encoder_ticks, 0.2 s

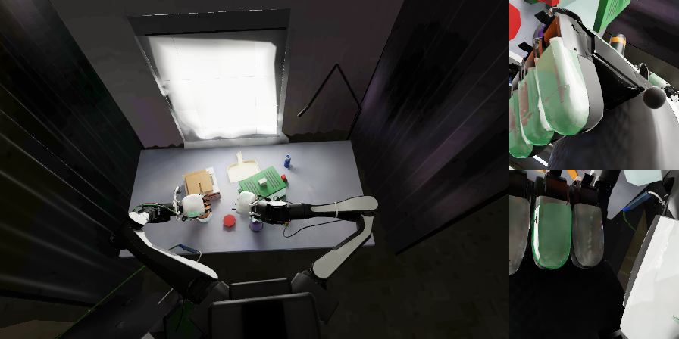R joints -1 -66 26 -42 -45 -34, 288 -2 196, -39 13 -91, -59 -79 14, 33, tips 48 100 70, 48 42 73, 23 73 8, 36 71 -7, 49 71 -22. L joints 67 -44 71 47 -76 45, 350 243 112, -20 -22 -95, 23 -96 17, 19, tips 28 -95 75, 28 -48 77, 18 -73 13, 35 -70 1, 50 -70 -13. Camera -133 8 1280, 51 -2 -86, -9 -100 -2
2038,1298,2342,1572,1540,1664,33,48,100,70,48,42,73,23,73,8,36,71,-7,49,71,-22,2809,1546,2856,2585,1182,2561,19,28,-95,75,28,-48,77,18,-73,13,35,-70,1,50,-70,-13

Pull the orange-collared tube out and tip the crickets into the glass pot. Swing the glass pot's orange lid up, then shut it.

2010,1326,2314,1516,1528,1695,0,48,101,70,48,42,73,23,73,8,36,71,-7,49,71,-22,2852,1548,2826,2554,1181,2624,0,28,-96,75,28,-48,77,18,-73,13,35,-70,1,50,-70,-13
